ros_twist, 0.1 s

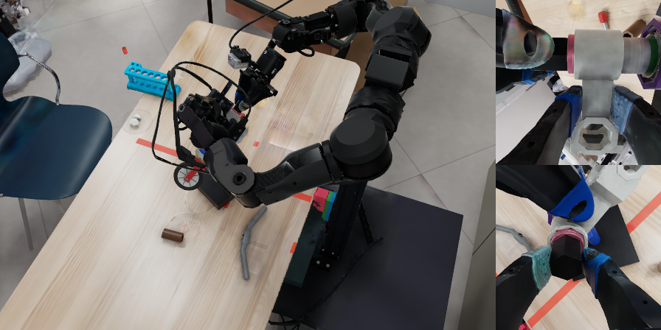R 313 -27 254, 33 69 -64, 72 -63 -30, 21. L 350 -3 247, 0 -68 -73, 34 69 -64, 20. Camera -20 739 1240, 21 -52 -83, -93 -38 0

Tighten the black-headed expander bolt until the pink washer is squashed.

right_twist: {linear: {x: 0.000, y: 0.000, z: 0.000}, angular: {x: 0.00, y: 0.00, z: 0.00}}
right_gripper: {position: 0.000}
left_twist: {linear: {x: 0.000, y: 0.000, z: 0.000}, angular: {x: 0.00, y: 0.00, z: 0.00}}
left_gripper: {position: 0.000}
